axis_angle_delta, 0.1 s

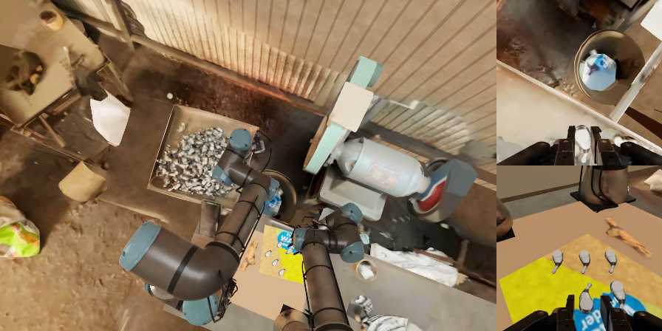R 291 -69 34, -62 36 -69, 51 86 -1, 32. L 553 267 27, -1 0 -100, -82 -58 1, 20. Camera 301 143 1234, 20 7 -98, 38 -92 1

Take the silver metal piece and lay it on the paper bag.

right position: 1.3 -0.3 3.0; rotation: -0.46 -0.45 -0.76 6.0; gripper: 3.2
left position: -2.4 -0.2 5.0; rotation: -0.16 -0.07 0.98 10.9; gripper: 0.0
